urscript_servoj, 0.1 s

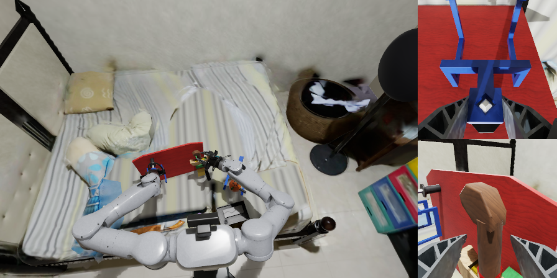R joints -48 -48 27 -85 55 -1 18, 538 1 354, 56 81 -19, 82 -57 -1, 45. L joints 7 -16 13 -120 63 -9 -56, 479 287 350, 69 13 -71, -19 98 -1, 30. Camera -106 -20 1524, 55 -4 -84, -10 -99 -2
servoj([-0.8413, -0.8337, 0.4645, -1.4751, 0.9537, -0.0195, 0.3064]) # right
rq_move(115) # right
servoj([0.1193, -0.2867, 0.2257, -2.0988, 1.1021, -0.1514, -0.9846]) # left
rq_move(162) # left

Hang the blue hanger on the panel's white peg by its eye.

servoj([-0.8838, -0.7130, 0.4842, -1.5600, 0.9821, -0.0402, 0.3259]) # right
rq_move(112) # right
servoj([0.1165, -0.3042, 0.2219, -2.0643, 1.0967, -0.1610, -0.9698]) # left
rq_move(255) # left
